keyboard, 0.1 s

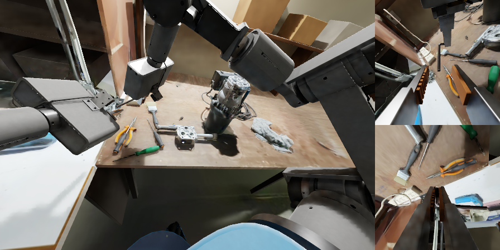R -103 260 355, -29 94 17, -45 2 -89, 5. L -157 241 279, 20 43 88, 76 50 -42, 30. Base. Head -33 48. Camera 431, 15 68 71, 98 -22 0

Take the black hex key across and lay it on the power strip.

R> x5 L> f2 w5 x1
